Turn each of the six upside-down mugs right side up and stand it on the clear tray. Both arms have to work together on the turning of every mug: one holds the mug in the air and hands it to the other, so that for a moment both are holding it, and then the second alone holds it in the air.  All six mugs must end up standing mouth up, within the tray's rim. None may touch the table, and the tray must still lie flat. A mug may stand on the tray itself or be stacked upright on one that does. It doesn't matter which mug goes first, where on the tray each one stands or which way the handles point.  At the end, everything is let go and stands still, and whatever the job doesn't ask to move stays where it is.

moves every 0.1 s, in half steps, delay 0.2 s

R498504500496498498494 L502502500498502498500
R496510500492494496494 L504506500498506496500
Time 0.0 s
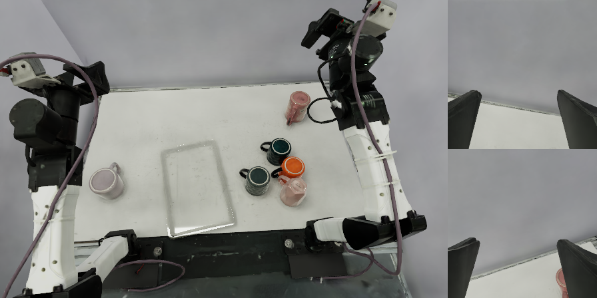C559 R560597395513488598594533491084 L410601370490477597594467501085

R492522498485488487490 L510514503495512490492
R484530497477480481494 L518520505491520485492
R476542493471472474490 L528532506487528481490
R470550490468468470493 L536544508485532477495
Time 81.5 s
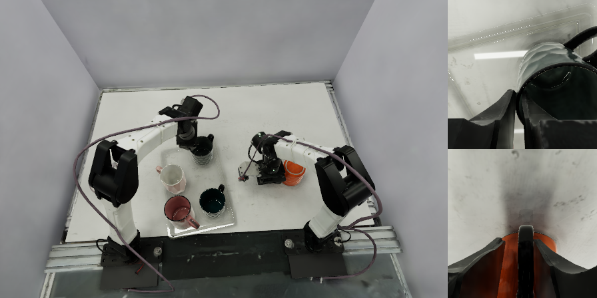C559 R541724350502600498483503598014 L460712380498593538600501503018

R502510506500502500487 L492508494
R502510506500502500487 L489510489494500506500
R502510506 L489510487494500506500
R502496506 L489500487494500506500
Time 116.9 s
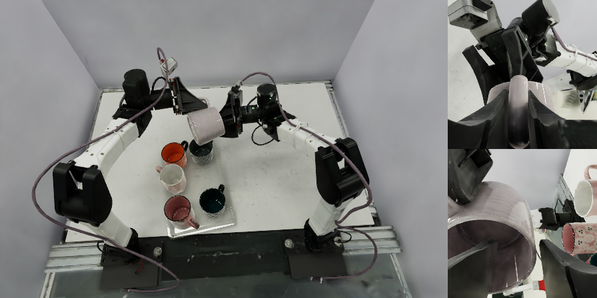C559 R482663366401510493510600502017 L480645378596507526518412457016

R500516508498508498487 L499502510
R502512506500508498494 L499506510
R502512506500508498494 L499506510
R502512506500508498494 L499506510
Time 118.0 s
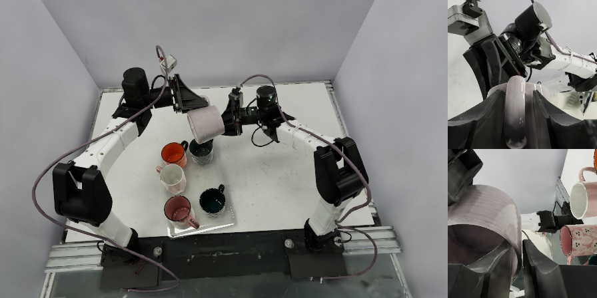C559 R482665367401511495511599501008 L480645378596507526518412456031

R502488500506502502494 L497522510
R502488498506502502494 L497522510
R504488500 L485520509
R508488500 L476516507
R514488503506500502494 L450508505
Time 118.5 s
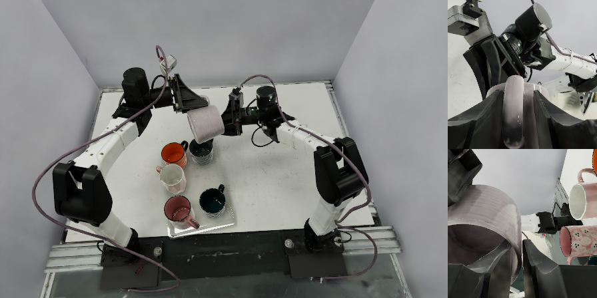C559 R482665367401511496511599501008 L480645379596507527519412456031

R520488503508502500494 L430502500498498502500
R524490503513502491494 L414496499498496502500
R528492502517502481494 L412490493500496502500
R526486497524504471494 L433486484500496502500
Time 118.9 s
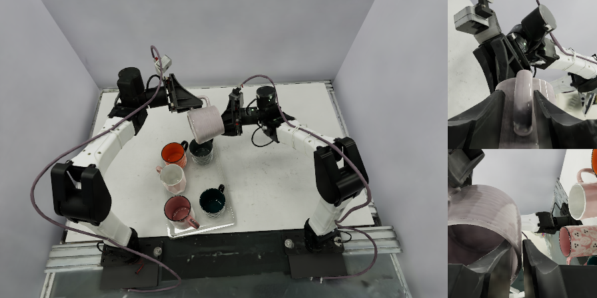C559 R483667367401514496514599500008 L470646382595508531521412458031

R524476495532504466494 L449482479502498500500
R521474483534502462494 L461480480504498500500
R519476473534500458494 L465484482504496500500
R516478463532498456494 L465490488502494500500
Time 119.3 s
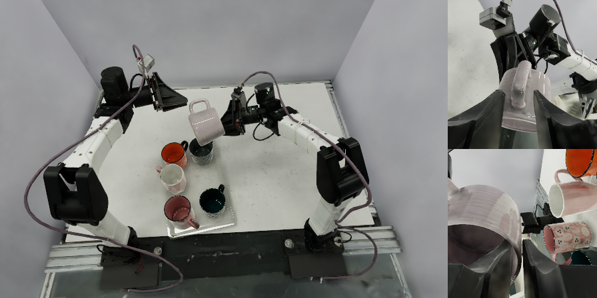C559 R485669369404529500529595507008 L463645383593509535523412459031

R510478456531494454494 L462494490500492500500
R508476454531494454494 L464498490500492500500
R512474459530494456494 L464500492498492500500
R512478465530496456494 L464504492498492500500
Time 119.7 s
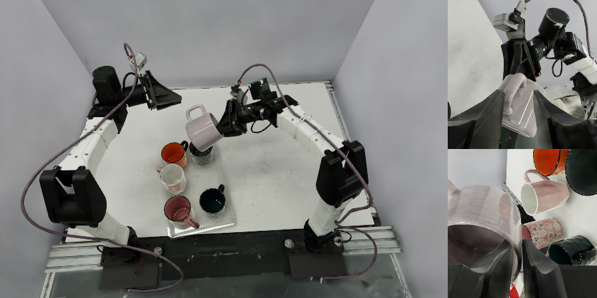C559 R485671366415552504552584517008 L458644384592508539525412459031

R514480467529496453494 L464504494498490500500
R513482473529498453494 L464506494498490500500
R511484475527498453494 L464504494498490500500
R511494481525498451494 L462504494498488500500
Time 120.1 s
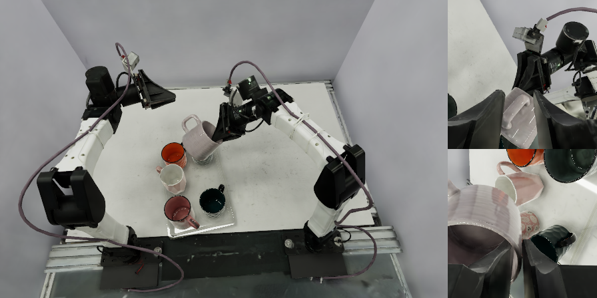C559 R485670360432572511572563529008 L453644385590508543527412460031

R511504483523500449494 L462502496498488500500
R513510485523500449494 L462504496498488500500
R515510485525500449494 L464502498498488500500
R515514485527500449494 L464504498498488500500
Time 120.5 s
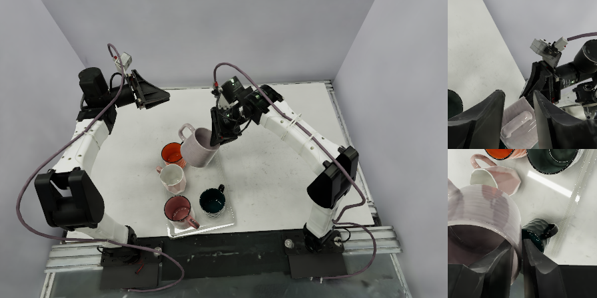C559 R484672357452586517584540536008 L448644387587508548529412462031

R515520489527502449494 L464504498498486500500
R514522493527502451494 L466504496498486500500
R514522499524504457494 L470502494498488500500
R516514503524504463494 L474502493498490500500
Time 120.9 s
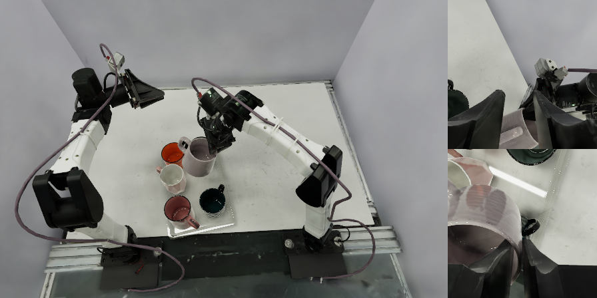C559 R483678353474593525590514542008 L444644388585508552531412464031

R516504507521506473494 L480502493498492500500
R516494509519506479494 L482502491498492500500
R514490509517506483494 L484502491498492500500
R512492509517506485494 L485502489498492500500
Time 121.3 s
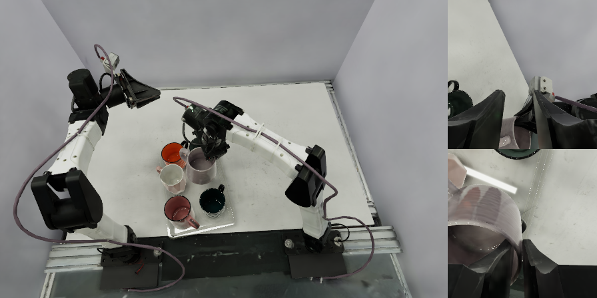C559 R483683352487594531590498544007 L442644389583508555532412464031

R512490507513506489494 L487502489498494500500
R512492507511506491494 L489504489498494500500
R514492507510506493494 L489504489498494498500
R514488509510506495494 L489504489498494498500
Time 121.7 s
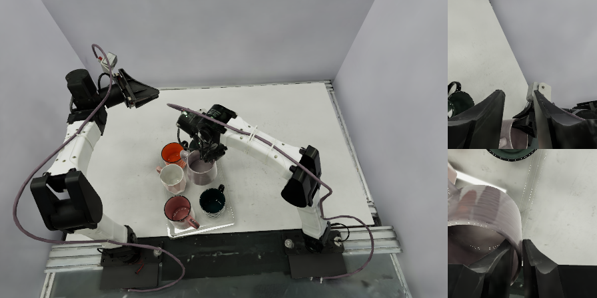C559 R483685352492594533589492544007 L441644389582508556533413465031

R512484507510506497494 L491504487
R512484505508504496494 L491500489
R512486505508504496494 L491500487
R512486507508504496494 L491498487
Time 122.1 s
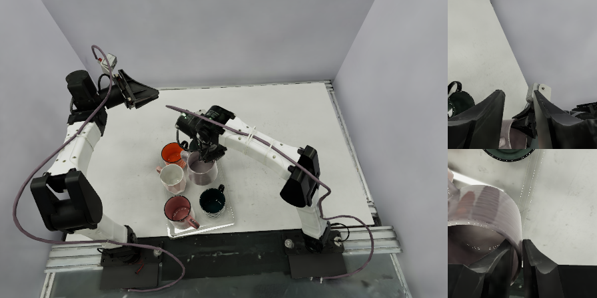C559 R483685352493594534590491544007 L441644389582509557533412466031

R512486507506504498494 L493500488
R512486507506504498494 L493500488
R512484505506504498494 L493500488
R512486505506504498494 L493500488
R512486505506504498494 L493500488
R512486505506504498494 L493500488
R512486505506504498494 L493500488
R512486507506504498494 L493498490
R512486505506504498494 L496498494
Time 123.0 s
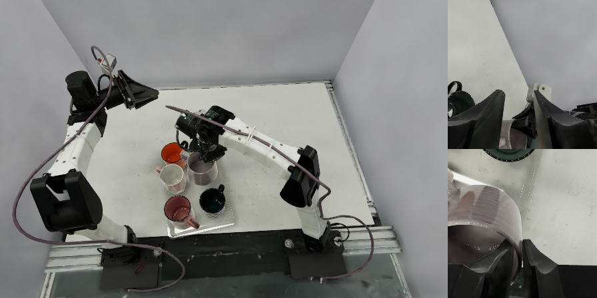C559 R483685352493594534590491544007 L440645389581508558533412466031

R512486505506504498494
R510486503506504498494
R510486503 L500504500
R510486501 L500504500
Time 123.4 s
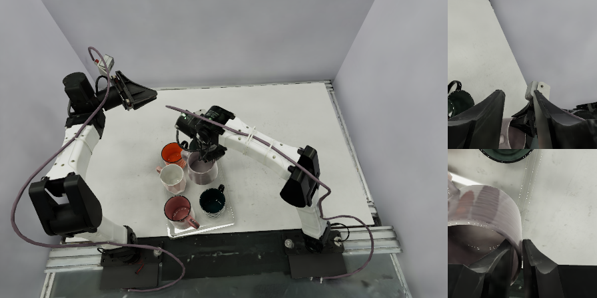C559 R483685352494593536590490543007 L440644388581508558533412465031

R508486500
R508486500
R508486500
R508486500
R508486500
R508488498
R506488498
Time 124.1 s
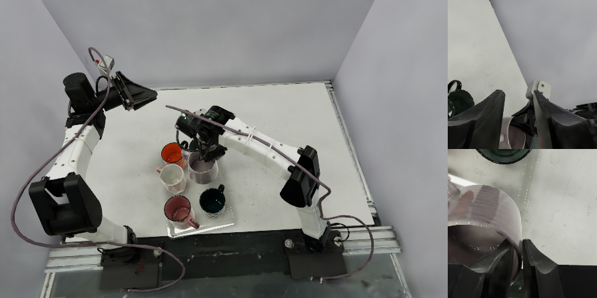C559 R484685353495593536590489542007 L440644388581508558533412466031

R504488498
R502488498
R502488498
R498500506498500500494
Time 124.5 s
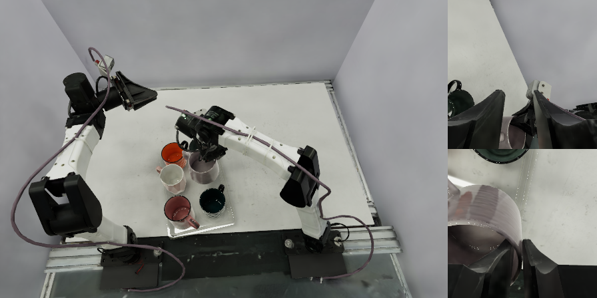C559 R484685353496593537590488541007 L440644388581508558533412466031

R493512514
R493540514494502498494
R493574516490504495494
R493580514490504495494
R493600510490502497494
R494606508492502500494
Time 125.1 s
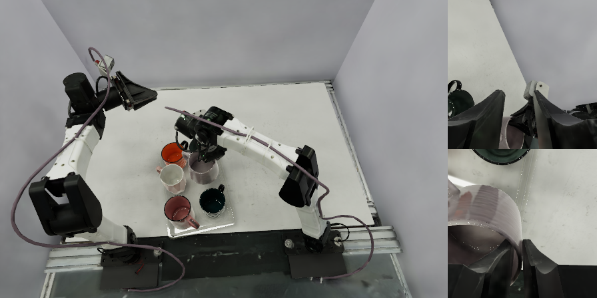C559 R483690353498594535590486542007 L440644388581508558533412466031

R493594510496502504494
R491590510498502508494
R487588511499502510494
R487576511499502510494
